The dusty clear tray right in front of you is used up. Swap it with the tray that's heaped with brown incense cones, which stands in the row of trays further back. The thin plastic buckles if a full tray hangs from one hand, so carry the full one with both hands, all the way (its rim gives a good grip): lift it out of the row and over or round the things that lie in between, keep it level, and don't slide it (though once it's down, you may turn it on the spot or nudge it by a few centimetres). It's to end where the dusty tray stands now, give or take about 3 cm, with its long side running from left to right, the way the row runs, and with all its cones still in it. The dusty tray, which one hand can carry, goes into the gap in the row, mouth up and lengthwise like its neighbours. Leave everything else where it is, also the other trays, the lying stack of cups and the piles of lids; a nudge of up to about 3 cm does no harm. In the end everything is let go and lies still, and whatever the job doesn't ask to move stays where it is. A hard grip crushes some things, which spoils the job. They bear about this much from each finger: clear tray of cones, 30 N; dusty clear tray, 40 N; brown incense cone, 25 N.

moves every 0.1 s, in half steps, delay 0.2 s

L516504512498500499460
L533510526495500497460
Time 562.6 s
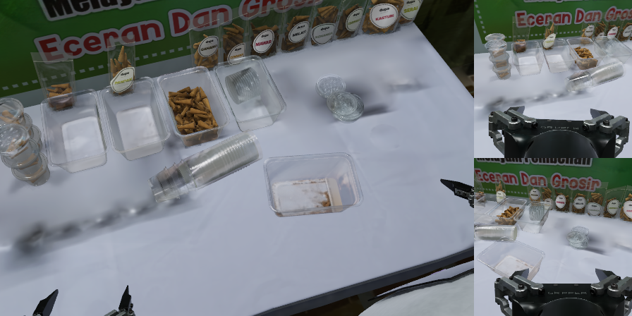C559 R598665345450558564580501560104e638628204 L449666293495558581600500506104e505630159

L549508540494502495460e460500497
L557508544493502496460e382448468
L563512542491504497469
L569522534488506495482
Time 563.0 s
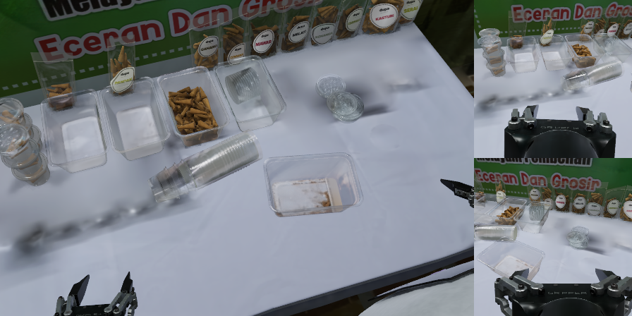C559 R598665345450558564580501560104e638628204 L455667300495561579600498509049e494627159

L565520537490504495494e341454527
L563518537490504495500e350470551
L564514539491506497500
L561512542491504497500
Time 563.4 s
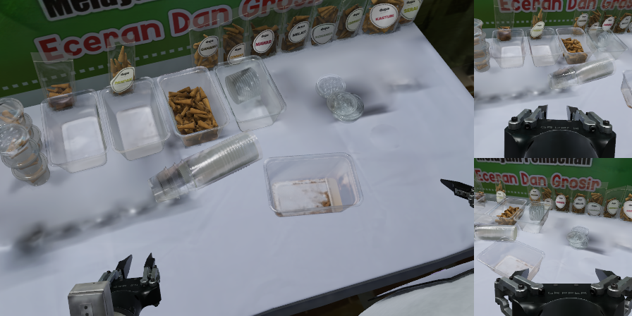C559 R598665345450558564580501560104e638628204 L467672308498568574600494508031e463618162

L561510544493504496500e403518594
L557510544493504498500e419524599
L554512542493502496500
L556510546493504496500
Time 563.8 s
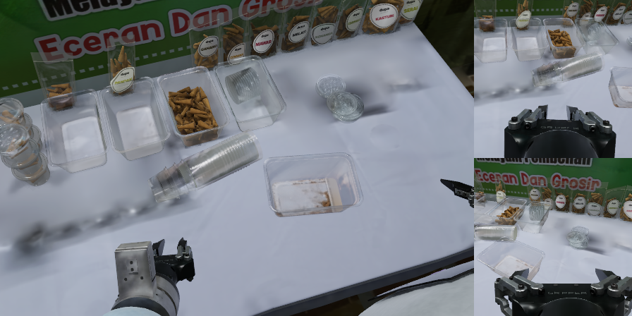C559 R598665345450558564580501560104e638628204 L479675316501573569599492508031e444622180

L558510547493502496500e464540609
L554510547493502498500
L554510547493504496500
L556512546493502496500e498538599
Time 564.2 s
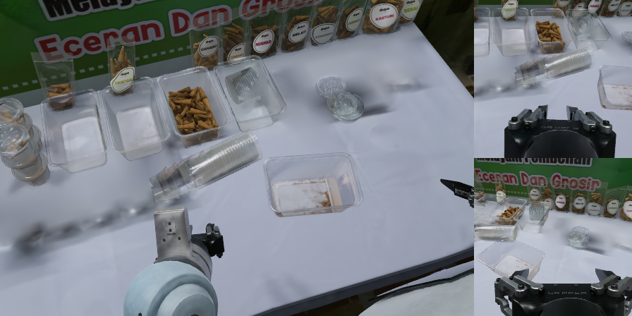C559 R598665345450558564580501560104e638628204 L490678324503577564599490508031e438631200

L552512547493500498500
L555514544493502496500
L552514543493502496500e516526587
L551514543493502496500e516520587
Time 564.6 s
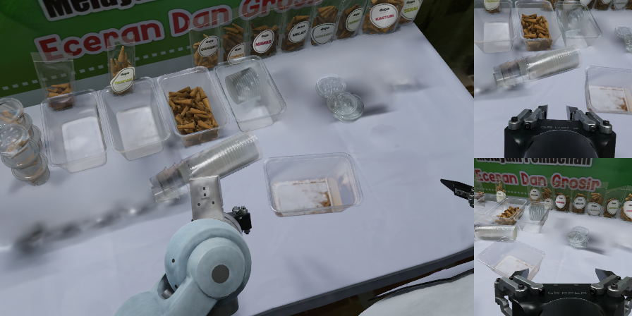C559 R598665345450558564580501560104e638628204 L501681333506581559599487508031e440640219

L549518546493500496500
L547522544491500497500
L546530543491500497500e515502577
L540532542493500496500e501490575
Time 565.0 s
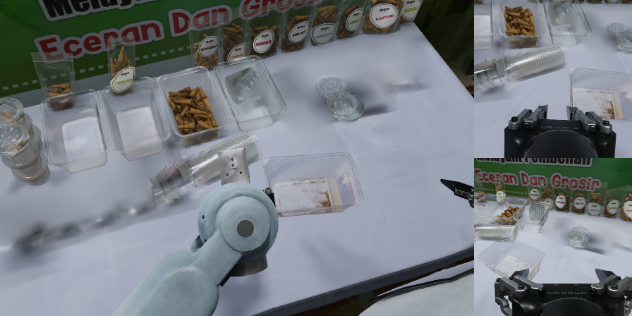C559 R598665345450558564580501560104e638628204 L512684341509584554598484508031e445644235

L521522527
L515522521496500499500
L516526520495500497500e492482542
L516526520495502497500e483472547
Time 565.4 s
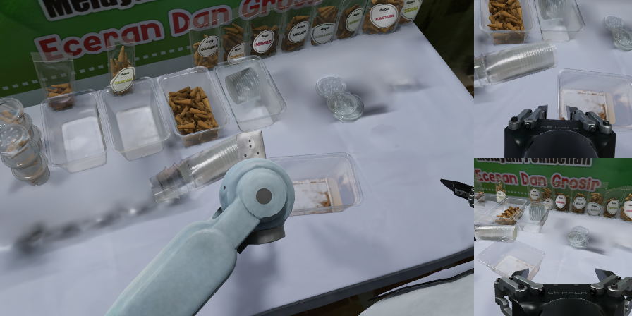C559 R598665345450558564580501560104e638628204 L518689348511586550598482509031e447644246

L503520518
L503520511496500501500
L505518509e486476529
L502514508e474466533
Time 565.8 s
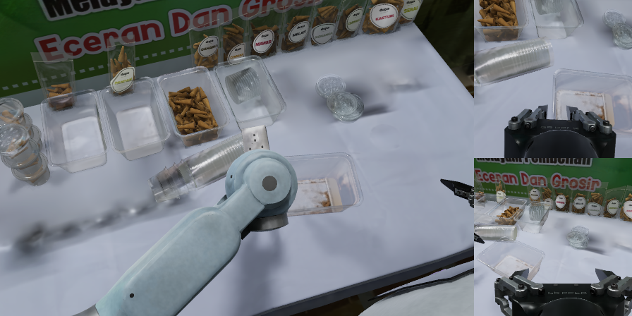C559 R598665345450558564580501560104e638628204 L520694351512587548598481509031e445641252

L496510507498500501500
L499512504
L500512506e484474524
L504512505e482468530
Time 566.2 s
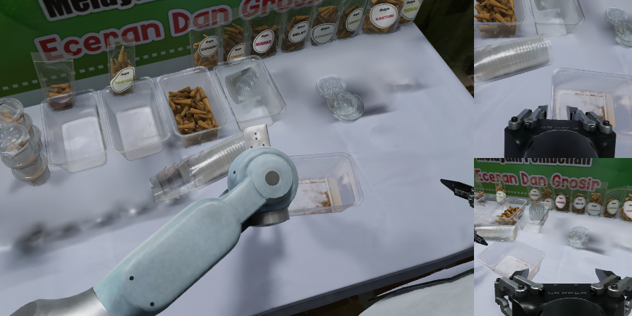C559 R598665345450558564580501560104e638628204 L521696352513588547598480510031e443637257

L495506506499502502500
L498504501
hold
hold
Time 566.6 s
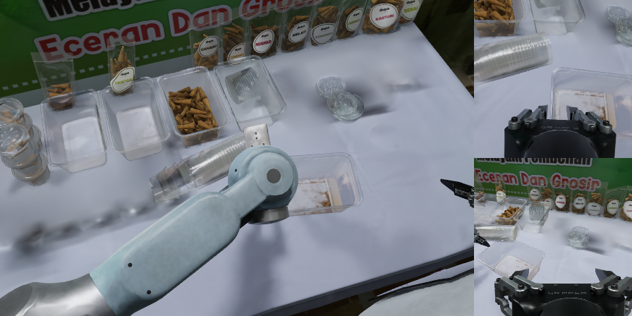C559 R598665345450558564580501560104e638628204 L521698353513588546598481509031e441634260

hold
L498512509
L496524516
L497532518
L501536516e500488521
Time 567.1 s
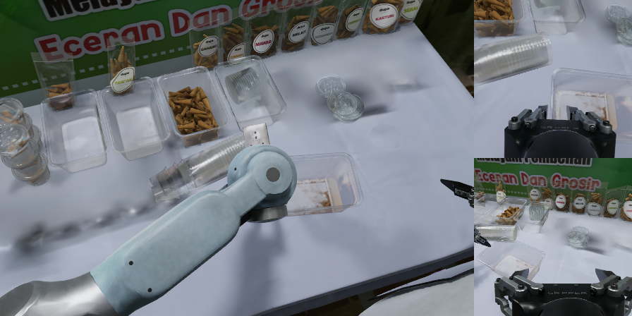C559 R598665345450558564580501560104e638628204 L521700355513588546598480509031e441633261

L502524508e494482523
L497514509
L501514510
L502510506500500500494
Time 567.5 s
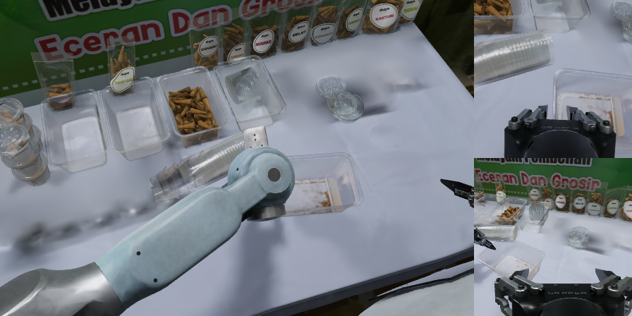C559 R598665345450558564580501560104e638628204 L521705357513588546598481509031e441632263

L500504500500500500494e497494505
L500500500500500500487
L498500501500500500487
L498500501500500500488
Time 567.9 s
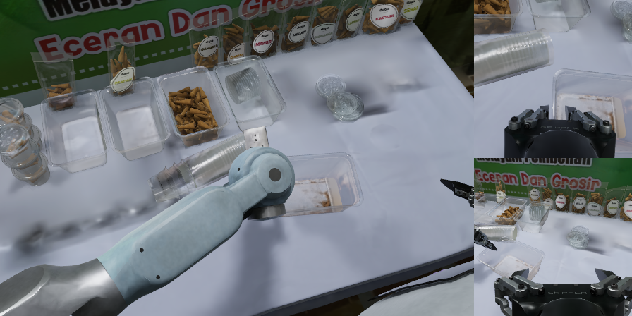C559 R598665345450558564580501560104e638628204 L522706358513588546598481509023e442632264

L498500501500500500490
L498500501500500500492
L500500500500500500494
hold
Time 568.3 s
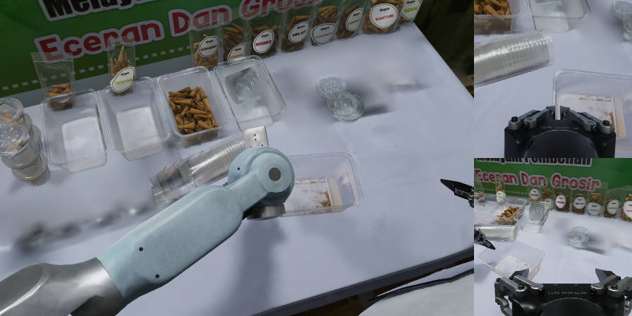C559 R598665345450558564580501560104e638628204 L521706358513588546598481509003e442631264

hold
hold
L500492500500500500504
L500484500
L501470502
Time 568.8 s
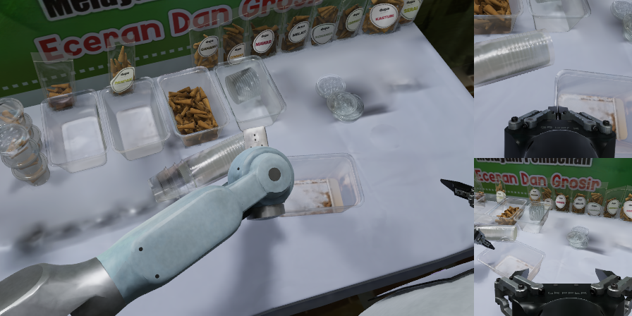C559 R598665345450558564580501560104e638628204 L521706358513588545598481509003e441631265

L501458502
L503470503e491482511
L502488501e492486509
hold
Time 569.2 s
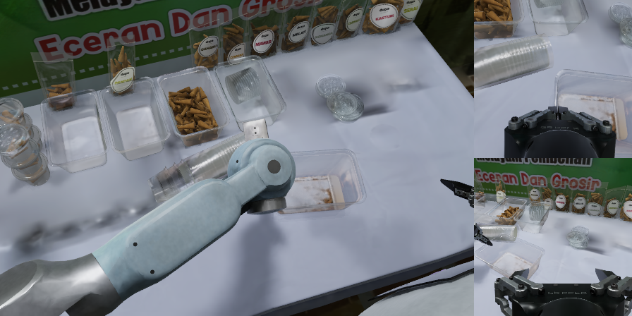C559 R598665345450558564580501560104e638628204 L521700358513588546598480509003e440630265

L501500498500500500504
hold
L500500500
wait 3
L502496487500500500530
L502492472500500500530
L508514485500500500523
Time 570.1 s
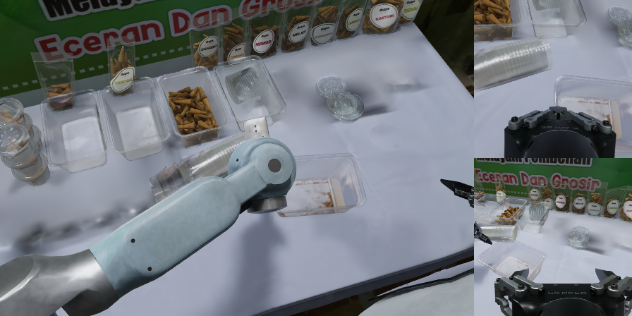C559 R598665345450558564580501560104e638628204 L521699357513588546598481509008e440629266

L511536507500500500506
L505532509
L500522506
L503520510e504494513
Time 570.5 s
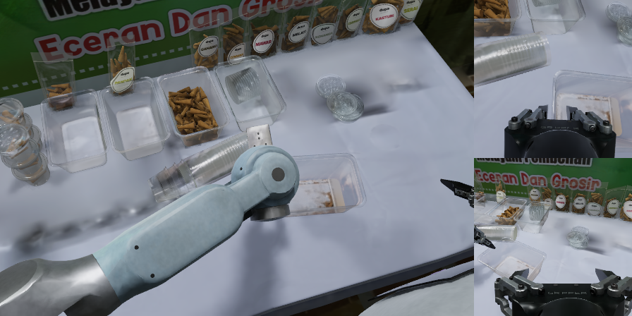C559 R598665345450558564580501560104e638628204 L522703356513588546598481509030e440629266

L502516506498500501494e502492512
L499504502498500501494
L501500502500500500487
L501500502500500500487
